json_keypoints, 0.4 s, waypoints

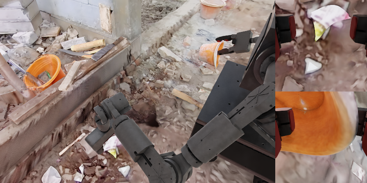R 341 -882 121, 84 -14 -53, 21 -81 54, 106. L 549 436 130, 23 -25 -94, -25 -95 20, 106. Camera 135 823 1058, 37 -61 -70, -84 -54 2
{"right": {"points": [240.8, -865.2, 184.5, 327.9, -830.9, 86.5, 354.2, -933.3, 155.0]}, "left": {"points": [521.6, 466.3, 242.6, 533.4, 375.9, 142.3, 564.7, 495.5, 117.5]}}

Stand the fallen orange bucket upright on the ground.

{"right": {"points": [242.0, -865.0, 185.8, 332.8, -846.7, 98.0, 351.4, -917.1, 145.7]}}
